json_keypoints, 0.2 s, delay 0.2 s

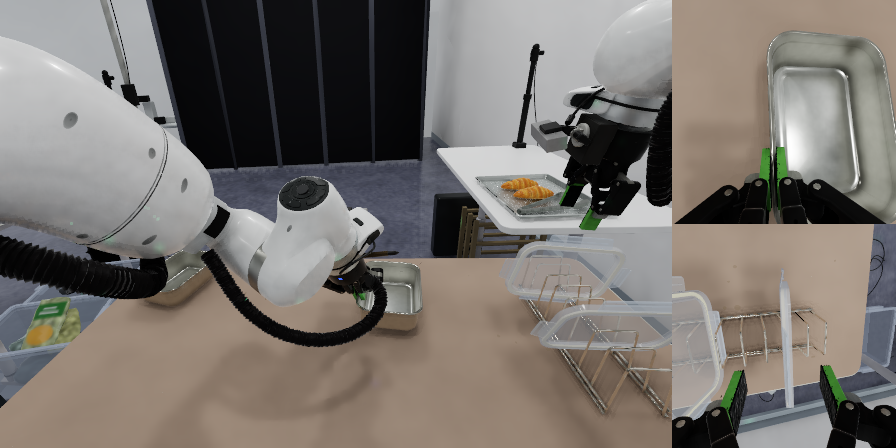R 525 -440 246, 19 9 -98, 98 -7 18, 69. L 557 -51 62, 47 -21 -86, -16 -98 15, 7. Camera -35 -45 502, 91 6 -42, 4 -100 -6
{"right": {"points": [502.7, -450.8, 363.4, 481.7, -436.7, 237.9, 569.0, -442.5, 254.2]}, "left": {"points": [501.1, -25.2, 165.2, 555.0, -63.6, 64.3, 559.3, -37.6, 60.2]}}

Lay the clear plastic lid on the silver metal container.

{"right": {"points": [505.6, -461.9, 358.4, 490.3, -448.9, 233.7, 567.7, -453.9, 248.7]}, "left": {"points": [446.9, -6.7, 168.5, 509.3, -23.9, 67.0, 506.8, -4.3, 64.0]}}
